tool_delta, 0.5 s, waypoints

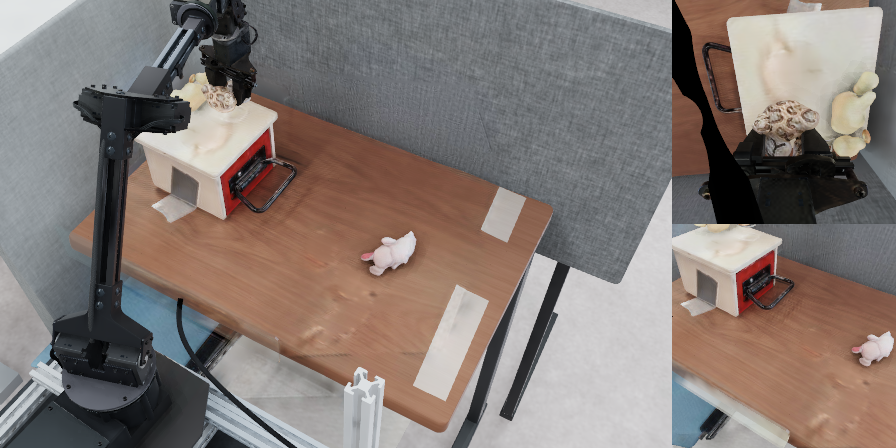R -152 675 833, -1 100 -1, -81 0 58, 33. Camera 835, 0 76 65, 100 0 0

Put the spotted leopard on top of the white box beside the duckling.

R499500533500497502467
